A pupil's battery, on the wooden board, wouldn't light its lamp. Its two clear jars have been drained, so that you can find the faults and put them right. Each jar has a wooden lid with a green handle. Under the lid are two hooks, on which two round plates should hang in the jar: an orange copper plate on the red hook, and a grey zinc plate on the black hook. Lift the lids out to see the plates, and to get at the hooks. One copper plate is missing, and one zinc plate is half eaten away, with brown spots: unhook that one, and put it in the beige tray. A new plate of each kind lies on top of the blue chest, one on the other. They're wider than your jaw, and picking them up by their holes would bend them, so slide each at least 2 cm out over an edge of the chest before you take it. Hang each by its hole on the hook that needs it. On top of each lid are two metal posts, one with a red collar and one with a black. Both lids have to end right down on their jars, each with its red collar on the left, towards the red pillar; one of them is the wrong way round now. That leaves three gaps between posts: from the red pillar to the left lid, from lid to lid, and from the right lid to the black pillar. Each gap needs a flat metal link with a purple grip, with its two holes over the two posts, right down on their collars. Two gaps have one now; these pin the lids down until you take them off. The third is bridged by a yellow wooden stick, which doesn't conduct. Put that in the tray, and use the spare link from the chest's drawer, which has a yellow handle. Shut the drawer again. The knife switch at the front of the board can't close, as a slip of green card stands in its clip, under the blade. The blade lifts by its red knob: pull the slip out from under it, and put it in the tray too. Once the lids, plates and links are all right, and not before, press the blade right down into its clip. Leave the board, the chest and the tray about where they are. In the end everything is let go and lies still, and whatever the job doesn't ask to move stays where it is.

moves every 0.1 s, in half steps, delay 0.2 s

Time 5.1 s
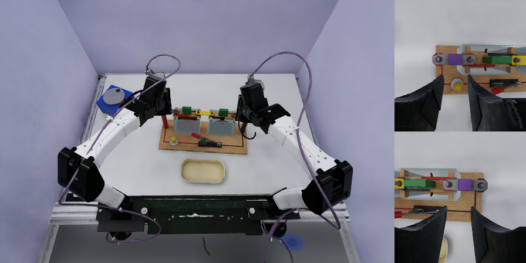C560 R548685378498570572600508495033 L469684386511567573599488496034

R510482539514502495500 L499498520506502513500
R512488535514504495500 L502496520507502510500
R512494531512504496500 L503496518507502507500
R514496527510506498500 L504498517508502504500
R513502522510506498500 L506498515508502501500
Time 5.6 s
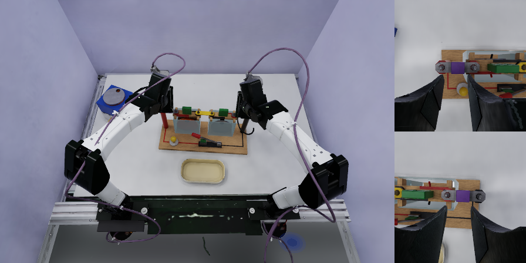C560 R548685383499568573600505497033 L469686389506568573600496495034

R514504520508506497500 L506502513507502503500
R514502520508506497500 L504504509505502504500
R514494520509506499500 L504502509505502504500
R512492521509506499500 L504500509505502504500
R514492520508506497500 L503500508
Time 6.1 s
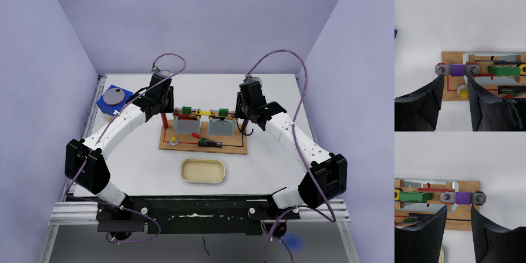C560 R548687383499568574600505497033 L469686390506567574600496495034

R513492518508506497500 L503500508
R513492518508506497500 L503500508
R511492516508504497500 L503500508
R508494511506502498500 L502500506
R505496507
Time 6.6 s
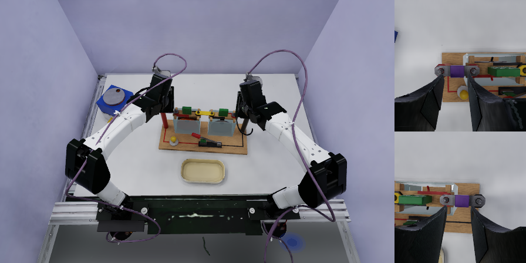C560 R549686385500566575600505495033 L469686390506566575600497494034

hold
hold
hold
hold
R500512500496500501500 L501512502497500500500
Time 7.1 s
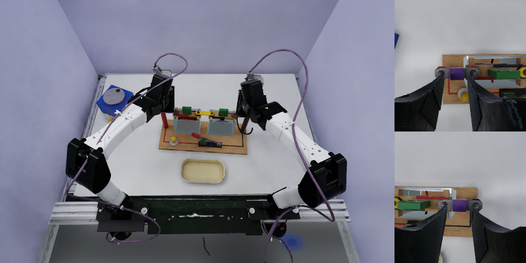C560 R550686386502564577600504495033 L469686391506566575600498494034

R501520502494500499500 L502524503494500502500
R500528503492500499500 L503534505492500503500
R498532504490500497500 L502536503491500504500
R497526502492500499500 L502528503492500503500
R497520502493500497500 L501520502
R496516501 L501514502496500501500
R497516502494500499500 L501514502
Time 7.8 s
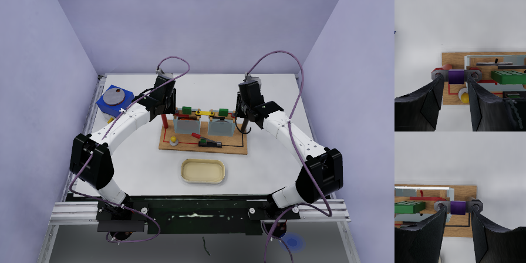C560 R550691387503568574600502494033 L470692392504569572600500494034

R497514500 L501510502
R497514500 L501506502
R497514500494500499500
R497510500
R497508502
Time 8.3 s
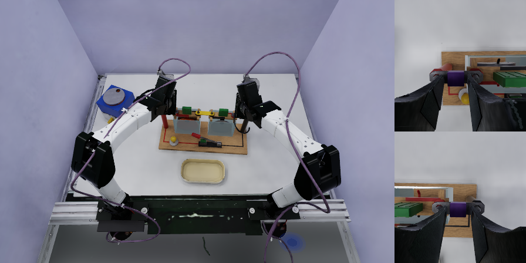C560 R550693387504570572600500494033 L470694392504570571600501494034

hold
hold
hold
hold
hold
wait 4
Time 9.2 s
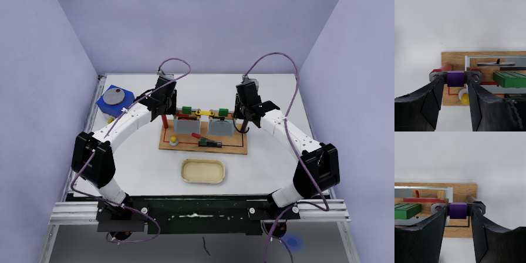C560 R550695387504570571600500494033 L470694392504570571600501494034

R499498496
R499498496
R499498496
R499498496500500500480 L500500500498498501479
R499498496500500500480 L500500500498498501479
R500498497500500500485 L499500498498500501485
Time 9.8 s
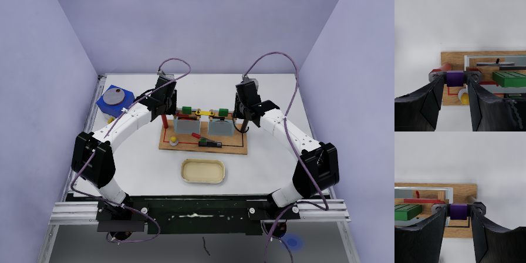C560 R550695387505571571600500494031 L470694392504570571600501494031

R500498497500498500490 L497500500498498501490
R500498497500500500490 L497500500498500501490
R499498498500500500490 L499500498498500501490
R500484497 L499484498
R500468497 L499468498
R499448498 L499448498
R499432498 L499426498
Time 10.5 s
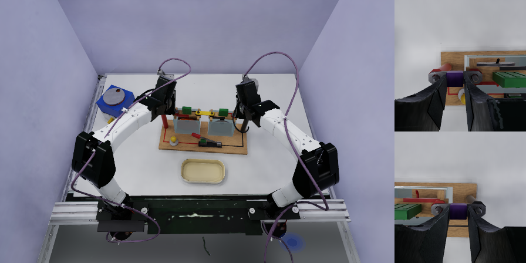C560 R550694387505571570600499494024 L470694392504571571600501494024

R499438498 L499426498
R499452498 L499438498
R499474498 L496464498
R497486500 L498478497
R498490504 L498480501
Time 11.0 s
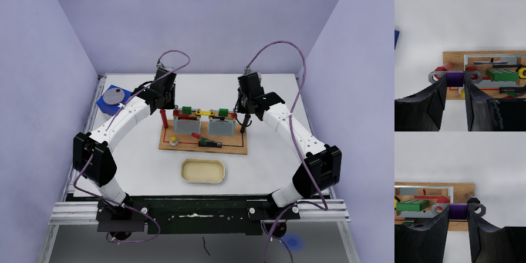C560 R550685387505571570600499494024 L470686392503571570600501494024

R496488508505500504490 L501478504
R494486512508500504490 L502476506507500495490
R494484512508500504490 L503474508507500495490
R494484512508500504490 L505474507508500497490
R494486512508498504490 L503478505507500495490
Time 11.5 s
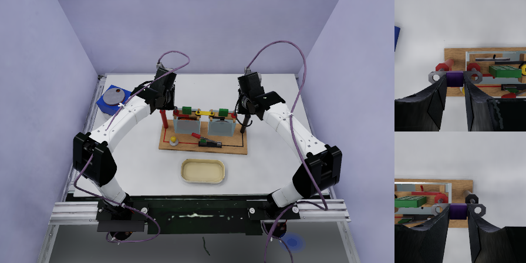C560 R551685385506573568600498494024 L470686391503573568600502494024

R494486512508498504490 L503488500
R494490509505498504490 L498492501
R496492505 L500492500
R497494502 L500494500
R500496500 L502494499
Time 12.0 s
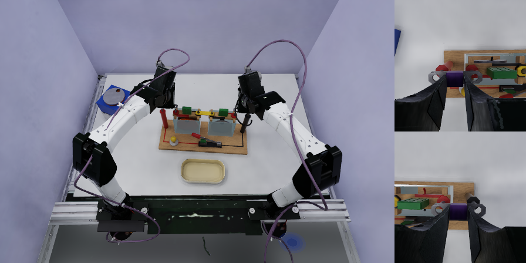C560 R550684387504571570600500494024 L470684392503572570600502494024

L502494499
L502494499
hold
hold
L499506498
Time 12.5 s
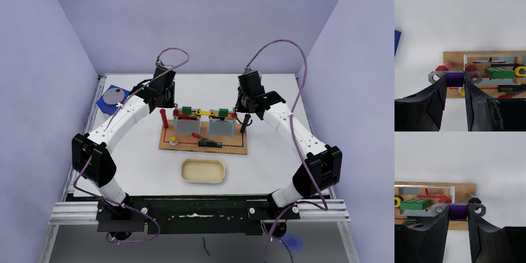C560 R550684387503571570600500495024 L470683392504571571600500494024

L499508498
L499508498
R512506489 L487512485
R522512475 L478518472
R536528458 L462524449
R545550439 L452522438
R547564435494500495490 L449520438
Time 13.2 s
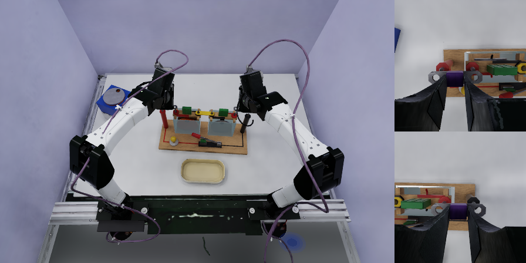C560 R551682386503570572600502494024 L469685389504571570600500494024

R544572437494498495490 L445526443
R539574441495498496490 L446536447
R538578439495498496490 L444548449
R526560457495498496490 L461538466
R526564464495496496490 L465546478
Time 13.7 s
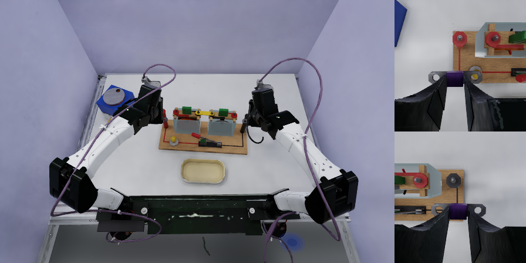C560 R560690374504570572600502492024 L459689376504570571600499495024

R529574468495496496490 L465556488501504504490
R539596458492496496490 L454578483499504506490
R529580465492496496490 L465560488499504506490
R527574476495496496490 L472556498502504503490
R527576486498494497490 L473556507504506502490
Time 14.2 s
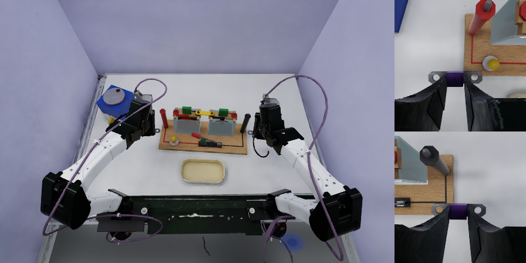C560 R567700366505570571600501492024 L450700369503572570600500497024

R535596480496496498490 L465576505504504502490
R528582480493496497490 L471562503501504504490
R525576483496494498490 L476560507502506503490
R522572487500492497490 L478556513506508501490
R528582480500494497490 L471568511504506502490
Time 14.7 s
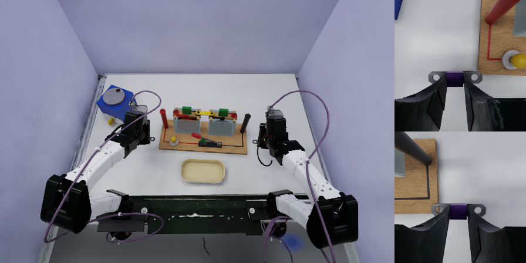C560 R573711362506571570600501490024 L444712367502572569600500497024

R521584478498494497490 L473574504501506504490
R511570485498492497490 L486564508501508504490
R504558492499492498490 L492550510502508503490
R501546494499494498490 L496534512503506500490
R500550490494496499490 L497530510
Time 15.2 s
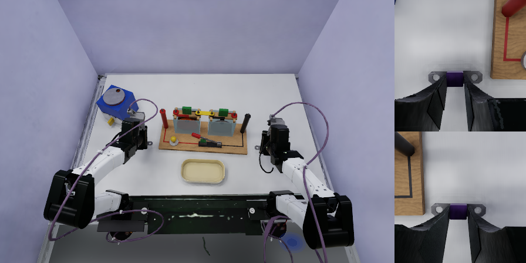C560 R578721360506569572600500491024 L439723366502571570600500497024

R499552488493496497490 L497530507
R500554486492496499490 L500534503
R500556483490496500490 L497536500495504503490
R500552483492496499490 L497534500495504503490
R500550483492498499490 L497534500495504503490
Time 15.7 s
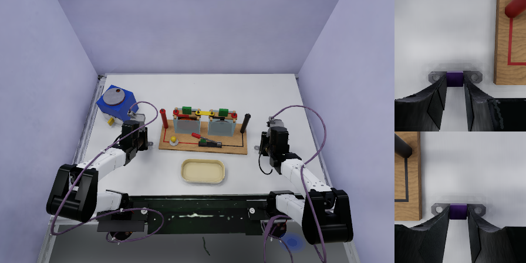C560 R578725361505568573600501492024 L439727368504569572600499496024

R499552481492498499490 L498536497495504503490
R498548480489498498490 L497532495495504503490
R498542480489498498490 L497526495495502503490
R498536480490498500490 L496518498495502503490
R498534480492498499490 L496518498495502503490
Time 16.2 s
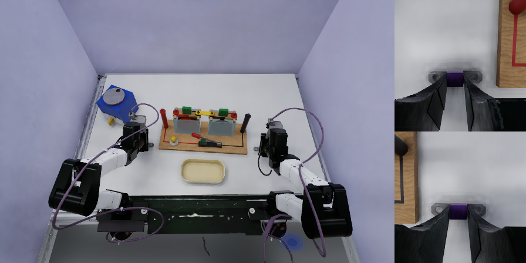C560 R578728361505568574600501492024 L439730368504569572600499495024

R498534480492498499490 L497518495495502503490
R498536477489498498490 L497518495495502503490
R499534478489498498490 L497516495495502503490
R500522486492498499490 L497512495
R498510494 L498506497
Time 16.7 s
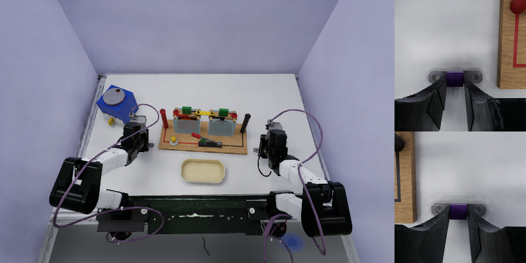C560 R578730360505569572600500492024 L439731368504570572600500495024

L498504497
L498502497
hold
L499502496
L500502497
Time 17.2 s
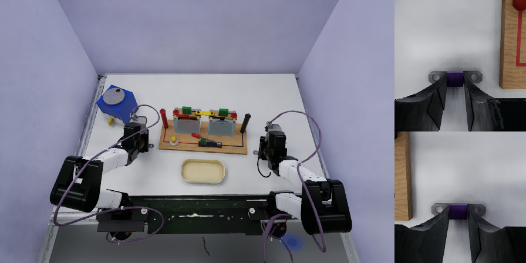C560 R579732359505571571600500493024 L439732368503570571600501494024

L500502497
L500502497
L500502497
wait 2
R499500498500500500516 L500502497498500501517
R500500500500500500516 L500504497498500501517
R500500500500500500515 L500504497498500501515
R499500498
R499482498 L499482498
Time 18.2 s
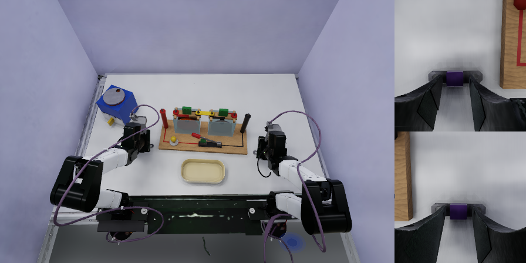C560 R579732359505570571600500493038 L438732368503570571600501494039

R500464497 L499462498
R493430505499494498500 L492426510500502500500
R485398518499490498500 L485394528504504499500
R470374541498478497500 L469366563510510498500
R458372544491468494500 L454364577509516499500
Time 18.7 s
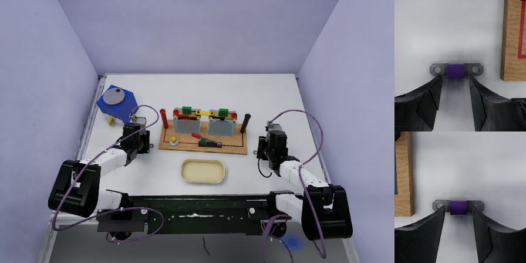C560 R578728359505570571600499494039 L438729366503573569600501494039

R448380537483460493500 L444372581506522501500
R443388530479456491500 L447378578503526500500
R439390518477452492500 L452384578503530500500
R438388509479450491500 L452384578502532499500
R440394498479452491500 L446392584504534499460
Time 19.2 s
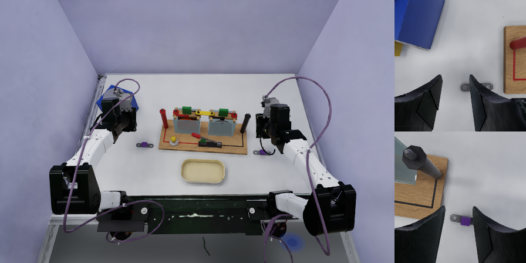C560 R570701372494569572599495512039 L426705382506568573600501491039

R443400489480454492500 L441400590504534499460
R450422477480458492500 L448430583504534499474
R457436469481460494500 L455454575503532498500
R460446467483462493500 L463468565503530498500
R469462470485470496500 L477474548505526497500
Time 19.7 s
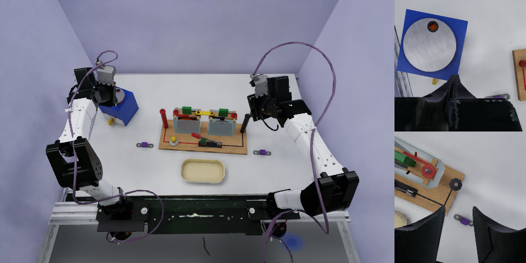C560 R559680378480573565592491538039 L412688401515566573598501479000

R467464477488470496500 L473474553508524497500
R465466478489470498500 L470478558509524499500
R457460484490466497500 L458478573512524499500
R464464484492472499500 L467482557510520498500
R458468485492466499500 L466488553508520497500
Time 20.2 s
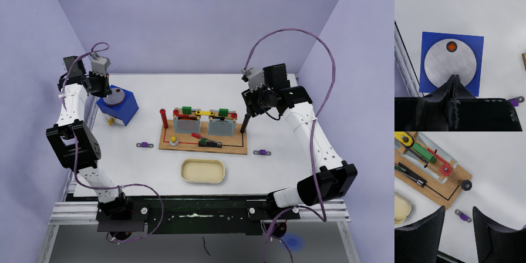C560 R553672377471577557583490555039 L404688412524566571595500468000

R452472487492462499500 L467484555509522496500
R456476489493464500500 L473476556512522499500
R445484495493458500500 L477488543510518498500
R441492495493454500500 L485498528505516497500
R427500504494446499500 L497500520505514497500
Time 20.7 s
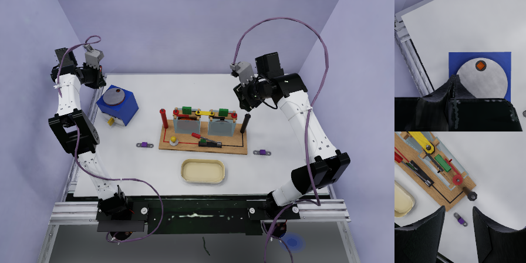C560 R545667379463578550571490570039 L395689424529564571592502460000

R418512509496442501500 L502502513508512497500
R419524510496442501500 L508500501505508497500
R420530512497444502500 L507492500507508495500
R439518504498456504500 L504482502508506497500
R438520502500456507500 L505478504509506499500
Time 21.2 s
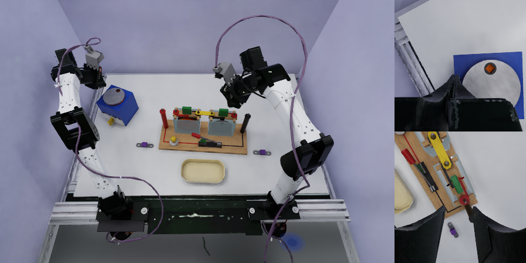C560 R532671384452580535547490587039 L393694427533565568590500456000

R433520503501454509500 L503478505509506499500
R439512504502460510500 L503478505509504499500
R434516507502460510500 L502480503509504499500
R440514505501464512500 L502480503507502500500
R443506506504468512500 L501484502
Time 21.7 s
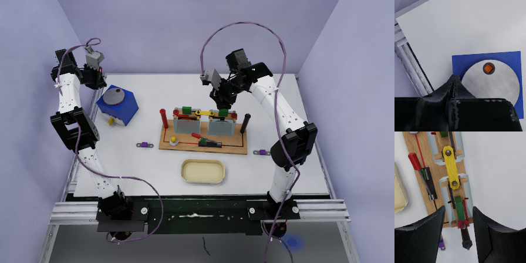C560 R521680387445581521525491597039 L394693427535564569589500455000

R451508503504474512500 L502486499
R462508498504480512500 L502488499
R468506496502484510500 L500488497
R475510493500488510500 L500490497
R479514491496490508500 L500490497
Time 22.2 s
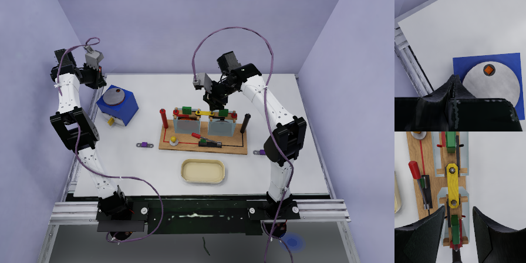C560 R513685389441579515511489599039 L394693427535562570589500454000

R484514487495492506500 L500494497
R485512489495494506500
R486518488493494505500
R485520486492496506500 L500506500
R487516485492496506500 L500504500
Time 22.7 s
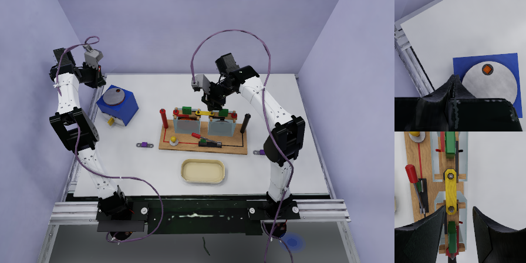C560 R512687390439578515508487599039 L394691427535562570589501454000

R490510485492496506500 L498504501
R490502485495496506500
R490500485495496506500
R491500484492496506500
R491496484492496506500
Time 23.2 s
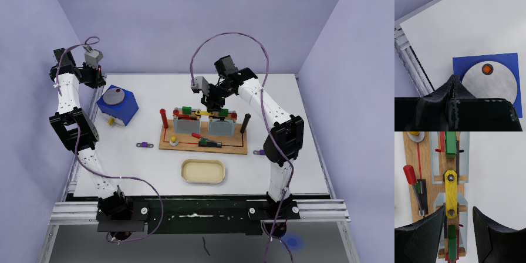C560 R511689390439578514507488599039 L394691427535562570589501454000

R494496485493496505500
R496498488495498503500
R500498490
R501500492
R503500493
